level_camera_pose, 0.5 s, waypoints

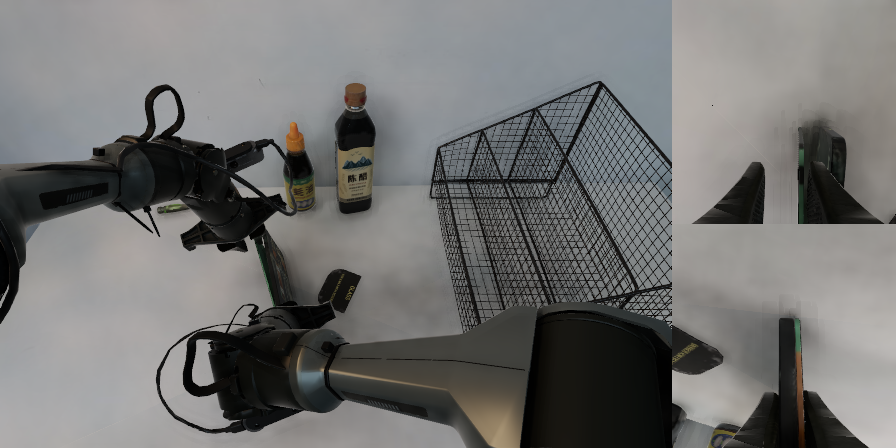R -77 512 301, 2 75 66, -93 26 -27, 10. L -141 474 419, 9 93 36, 92 -21 32, 17. Camera 556, -1 73 69, 100 2 0
R481628325502575566407526473010 L465618355509593536592479532017

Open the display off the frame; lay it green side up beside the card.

R481628325502575566407526474007 L466620355511592537591476533017
